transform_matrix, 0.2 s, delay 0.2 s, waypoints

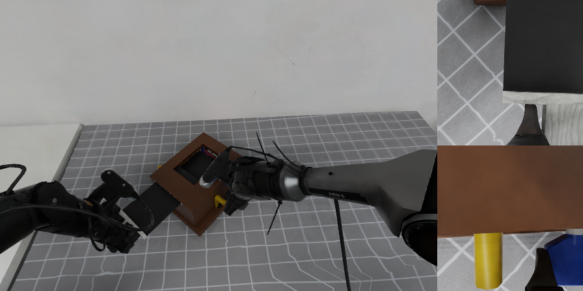R 334 -6 54, 42 0 -91, 71 -62 33, 39. L 218 250 97, 22 -20 -95, -65 -76 1, 45. Camera 11 38 597, 66 2 -75, 0 -100 -3
right matrix: 0.567 0.709 0.419 0.334 0.781 -0.625 0.000 -0.006 0.262 0.327 -0.908 0.054; gripper: 0.039
left matrix: 0.725 -0.652 0.220 0.218 -0.620 -0.758 -0.203 0.250 0.299 0.010 -0.954 0.097; gripper: 0.045

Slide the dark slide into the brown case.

right matrix: 0.568 0.709 0.419 0.334 0.781 -0.625 -0.001 -0.007 0.261 0.328 -0.908 0.054; gripper: 0.000
left matrix: 0.718 -0.659 0.223 0.228 -0.629 -0.752 -0.198 0.244 0.298 0.002 -0.954 0.098
